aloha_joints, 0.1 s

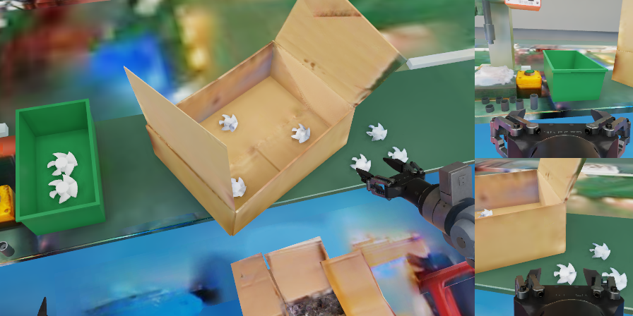R joints 0 2 -66 89 85 3 -6, 530 -524 60, 80 12 -58, 15 -99 0, 69. L joints 99 -81 -35 -127 -10 15 8, 411 203 74, 94 -16 -31, -16 -99 3, 103. Camera 157 -76 850, 49 -18 -85, -25 -97 6
[1.730, -1.416, -0.604, -2.220, -0.168, 0.266, 0.134, 1.00, -0.002, 0.029, -1.151, 1.547, 1.483, 0.047, -0.109, 0.66]

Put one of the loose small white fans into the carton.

[1.730, -1.416, -0.604, -2.220, -0.168, 0.266, 0.134, 1.00, -0.010, 0.066, -1.157, 1.493, 1.486, 0.061, -0.122, 0.67]
